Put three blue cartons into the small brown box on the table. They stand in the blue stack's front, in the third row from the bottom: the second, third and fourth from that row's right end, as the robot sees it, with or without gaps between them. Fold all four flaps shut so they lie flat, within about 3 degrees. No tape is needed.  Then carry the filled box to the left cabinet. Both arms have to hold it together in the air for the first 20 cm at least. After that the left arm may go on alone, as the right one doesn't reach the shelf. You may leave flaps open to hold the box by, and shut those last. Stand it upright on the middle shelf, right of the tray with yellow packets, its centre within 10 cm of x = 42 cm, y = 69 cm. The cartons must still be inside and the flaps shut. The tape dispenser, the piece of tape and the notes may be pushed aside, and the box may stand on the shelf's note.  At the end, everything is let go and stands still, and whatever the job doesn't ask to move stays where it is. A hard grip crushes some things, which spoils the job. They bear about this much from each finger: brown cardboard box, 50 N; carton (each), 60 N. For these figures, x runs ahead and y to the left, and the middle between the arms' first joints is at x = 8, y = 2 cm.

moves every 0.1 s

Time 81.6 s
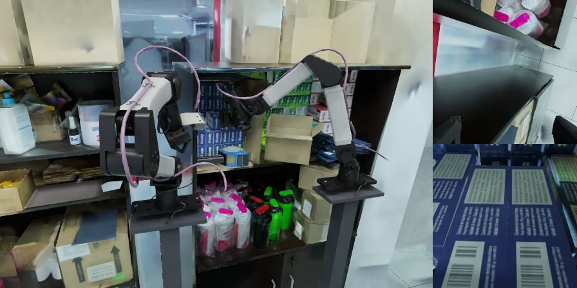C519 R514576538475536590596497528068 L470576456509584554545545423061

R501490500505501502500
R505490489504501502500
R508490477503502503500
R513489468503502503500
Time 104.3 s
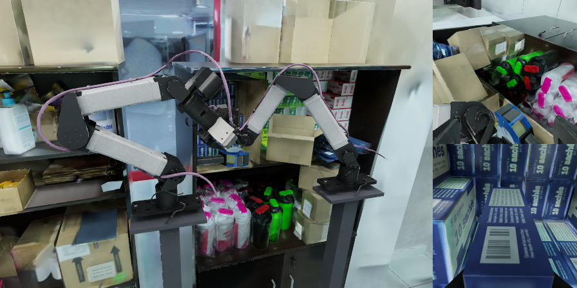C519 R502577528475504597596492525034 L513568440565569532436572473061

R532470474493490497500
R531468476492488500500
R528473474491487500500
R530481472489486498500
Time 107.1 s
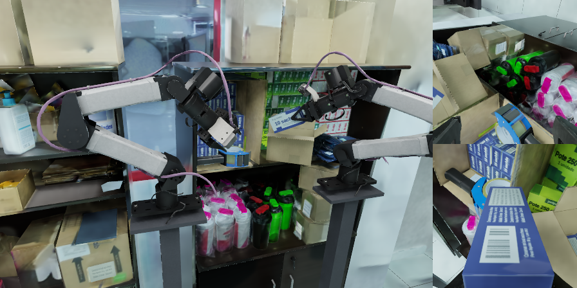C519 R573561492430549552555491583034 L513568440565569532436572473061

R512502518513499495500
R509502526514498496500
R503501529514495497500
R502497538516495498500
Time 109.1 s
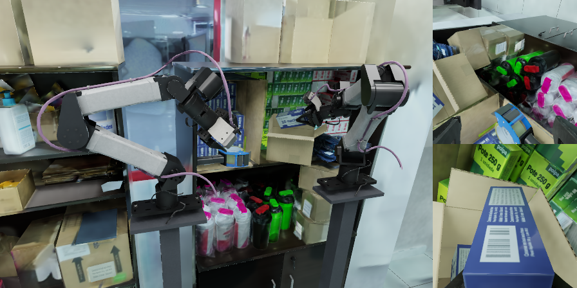C519 R588570529428534561548460578034 L513568440565570532436572473061

R497493498506495501500
R496493496505496501500
R496492496505497502500
R496493497504497502500
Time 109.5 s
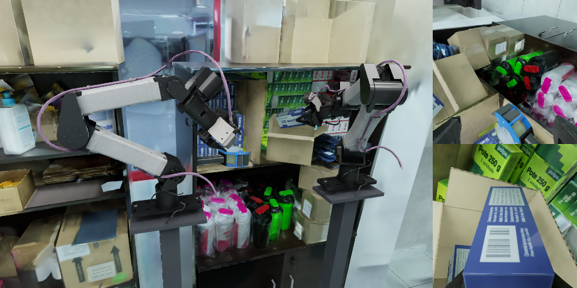C519 R588570529427532561546458578034 L513568440565570532436572473061

R496493496503497502500
R497494496503498501500
R498496497
R499499498
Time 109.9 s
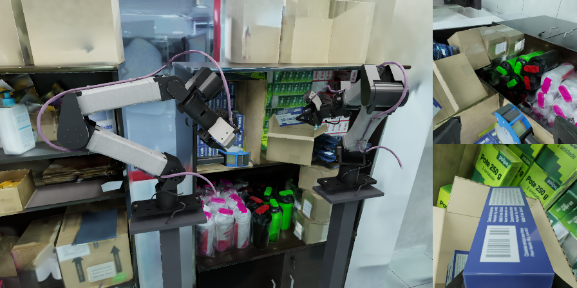C519 R587568528426530560545455577034 L513568440565570532436572473061

hold
hold
hold
hold
R500504501503497494500
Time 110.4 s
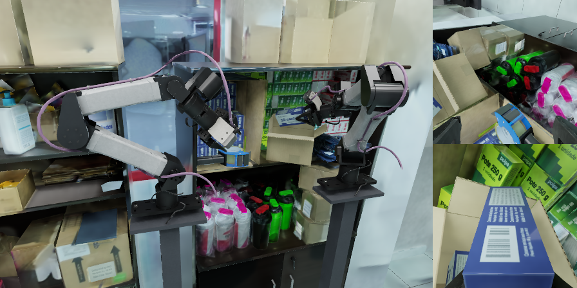C519 R587568528426530560544455577034 L513568440565570532436572473061

R500507502507494488500
R501509503511491482500
R501507504514490479500
R502505504516490477500
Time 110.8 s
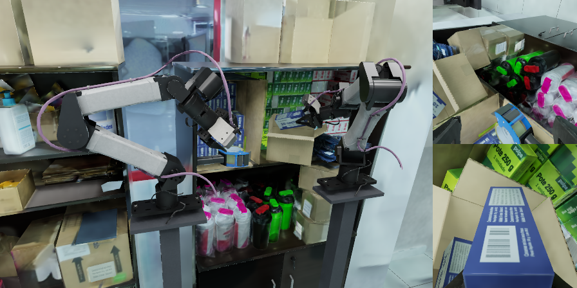C519 R588571528426535557531443576034 L513568440565570532436572473061

R502507504517490475500
R501511504516490475500
R501514504516489475500
R501517505515489476500
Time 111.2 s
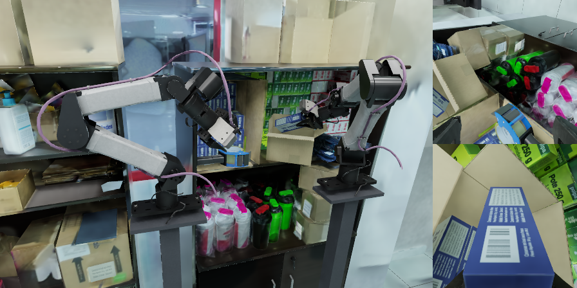C519 R588575529428543555509428569034 L513568440565570532436572473061

R501517505514490479500
R501514505513491482500
R501511505511493485500
R501510505509494487500
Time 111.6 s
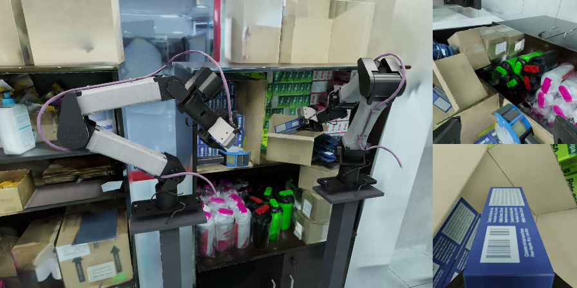C519 R587579530430548553492421561034 L513568440565570532436572473061

R500510505508495489500
R500511504507495490500
R500511504507496490500
R500512502505496491500
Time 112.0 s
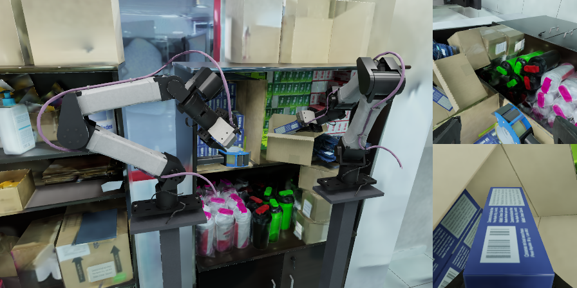C519 R587581531431550553483418554034 L513568440565570532436572473061

R500510501503498493500
R501508501502499495500
R501506501501500496500
R501506500500500497500
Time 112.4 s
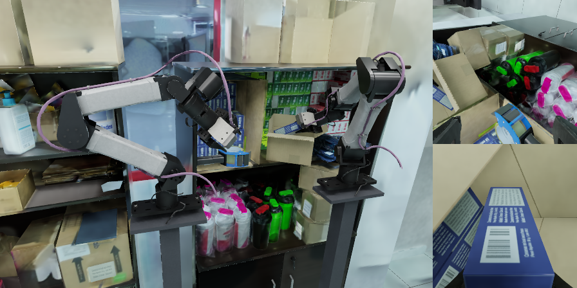C519 R587582531432550553479417552034 L513568440565570532436572473061

R501505500
R500505500
R500505499
R500504499
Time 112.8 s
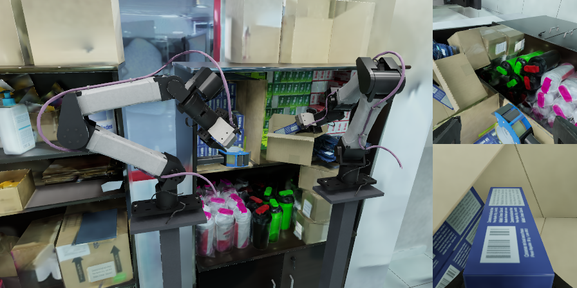C519 R587583531433551553478417552034 L513568440565570532436572473061

R501502499
hold
R500501499499500500515
R500501499499500500515
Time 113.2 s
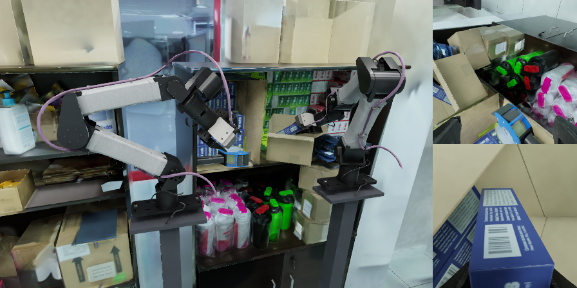C519 R587583531433552553477417551043 L513568440565570532436572473061

R500501499499500500510
hold
hold
hold
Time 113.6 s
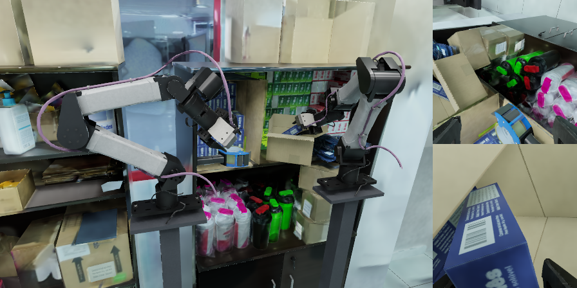C519 R587583531433552553477417552048 L513568440565570532436572473061

hold
hold
R507495495498501501500
R514489489497502502500
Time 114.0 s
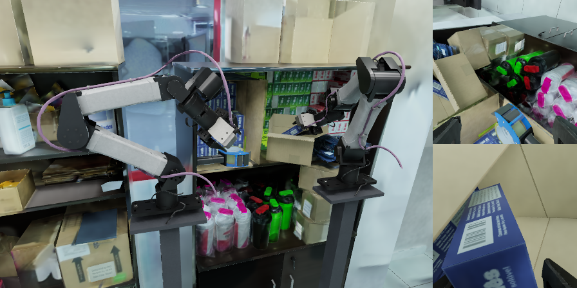C519 R588584530433553552477418553048 L513568440565570532436572473061

R518483484495505504500
R519475482496508506500
R512475483495511508500
R505477483493514509500
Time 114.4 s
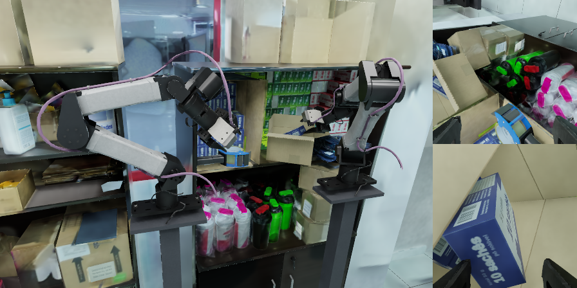C519 R594579525437552557485419557048 L513568440565570532436572473061

R502479486491518511500
R504483487489521511500
R505492492490517509500
R504499496491511506500
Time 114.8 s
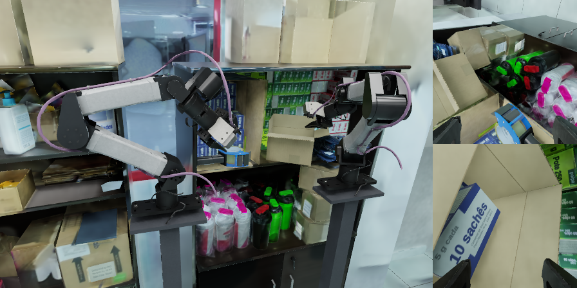C519 R594572522442550565501421561048 L513568440565570532436572473061

R503503499493507504500
R502504500495504502500
R501501500498503502500
hold
